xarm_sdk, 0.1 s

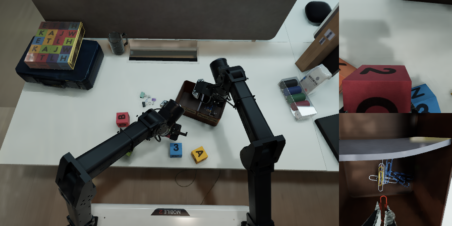R 480 -176 107, 16 3 -99, 92 -36 14, 6. L 351 23 108, 31 -10 -95, -31 -95 0, 43. Camera 55 -1 895, 42 2 -91, 3 -100 0
right.set_servo_cartesian([480.5, -176.2, 107.4, 172.2, -4.7, 69.2])
right.set_gripper_position(55)
left.set_servo_cartesian([351.2, 22.8, 108.3, 180.0, -18.9, -17.8])
left.set_gripper_position(421)

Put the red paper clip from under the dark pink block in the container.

right.set_servo_cartesian([481.2, -176.1, 80.6, 175.1, -4.0, 67.0])
right.set_gripper_position(0)
left.set_servo_cartesian([353.9, 17.9, 78.0, 180.5, -18.9, -17.2])
left.set_gripper_position(380)
